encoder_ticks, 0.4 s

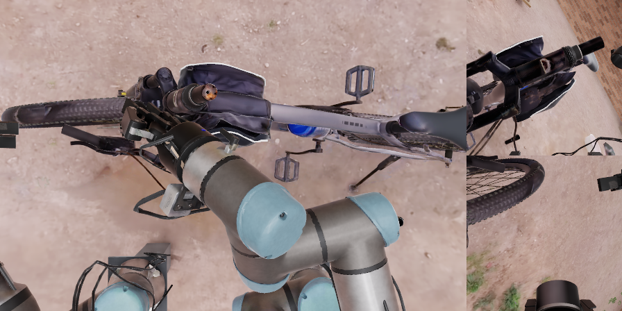R joints 105 -111 104 -130 -64 41, 405 132 972, 53 59 -61, 3 71 71, 36. L joints 121 -80 76 -32 -142 269, 376 369 886, -2 -93 -36, -48 -31 82, 54. Camera 299 21 1610, 5 -5 -100, -1 -100 5
3237,789,3235,563,1322,2514,36,3428,1142,2912,1679,437,5105,54

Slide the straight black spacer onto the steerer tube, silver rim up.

3126,652,3401,290,1197,2233,0,3428,1142,2912,1679,437,5105,54
